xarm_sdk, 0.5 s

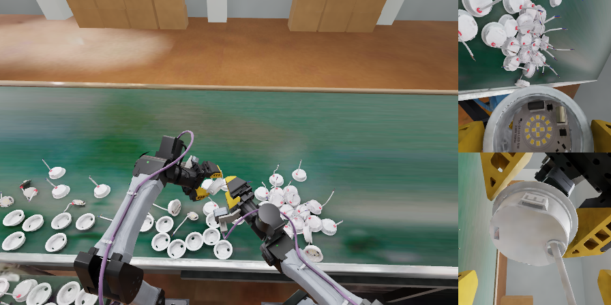R 307 -1 318, 76 64 4, -6 0 100, 88. L 323 53 317, 22 -75 -62, 37 -52 77, 73. Camera -72 -12 902, 68 2 -74, 3 -100 1
right.set_servo_cartesian([306.5, -0.7, 317.7, 87.6, 2.1, 130.1])
right.set_gripper_position(801)
left.set_servo_cartesian([322.6, 52.5, 317.4, 129.1, 9.6, 23.8])
left.set_gripper_position(667)

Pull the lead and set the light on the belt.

right.set_servo_cartesian([306.2, -0.8, 319.1, 87.3, 2.7, 130.1])
right.set_gripper_position(786)
left.set_servo_cartesian([327.6, 55.6, 313.6, 130.7, 9.6, 25.1])
left.set_gripper_position(545)
